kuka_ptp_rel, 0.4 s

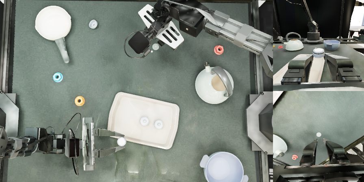R joints -36 30 -9 7 68 -82, 265 -72 55, -10 7 -99, 73 69 -2, 19. L joints -16 28 57 -15 -89 2, -55 40 96, 1 -100 8, -100 -1 0, 24. Camera 7 17 856, 11 -3 -99, 0 -100 3

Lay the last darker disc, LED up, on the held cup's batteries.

R: PTP_REL {A1 1.93, A2 0.91, A3 0.90, A4 -3.96, A5 -0.96, A6 2.43}
R: GRIP(16.7)
L: GRIP(15.3)
